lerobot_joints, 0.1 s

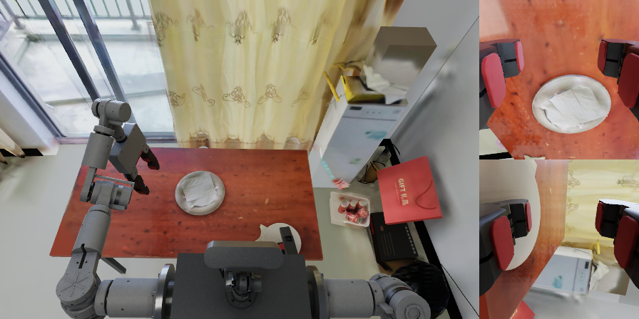R joints -149 69 43 -108 47 -55 -150, 286 -192 75, 97 13 -22, 22 3 98, 104. L joints -164 -84 113 -46 -36 116 -96, 545 406 123, -2 -14 -99, 97 -24 1, 106. Camera -126 23 1295, 56 -2 -83, 0 -100 2
{"right_j1.pos": -148.7, "right_j2.pos": 69.2, "right_j3.pos": 43.1, "right_j4.pos": -107.9, "right_j5.pos": 46.6, "right_j6.pos": -54.5, "right_j7.pos": -149.7, "right_grip.pos": 99, "left_j1.pos": -163.9, "left_j2.pos": -83.9, "left_j3.pos": 112.8, "left_j4.pos": -46.3, "left_j5.pos": -35.6, "left_j6.pos": 115.7, "left_j7.pos": -96.5, "left_grip.pos": 100}

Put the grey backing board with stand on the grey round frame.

{"right_j1.pos": -148.7, "right_j2.pos": 69.2, "right_j3.pos": 43.1, "right_j4.pos": -107.9, "right_j5.pos": 46.6, "right_j6.pos": -54.5, "right_j7.pos": -149.7, "right_grip.pos": 100, "left_j1.pos": -163.1, "left_j2.pos": -83.8, "left_j3.pos": 112.6, "left_j4.pos": -47.6, "left_j5.pos": -35.5, "left_j6.pos": 116.1, "left_j7.pos": -97.0, "left_grip.pos": 100}
